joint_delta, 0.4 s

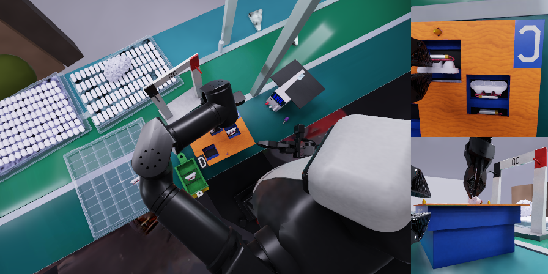R joints 49 -27 1 -108 -84 28 46, 187 -107 113, 66 75 0, 0 0 -100, 19. L joints -91 21 -103 -105 42 75 -50, 368 51 145, -17 2 -99, -98 11 17, 6. Camera 227 192 927, 16 -10 -98, -53 -85 0

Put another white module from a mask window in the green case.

R500500500500500500500501 L475502494493525498508494
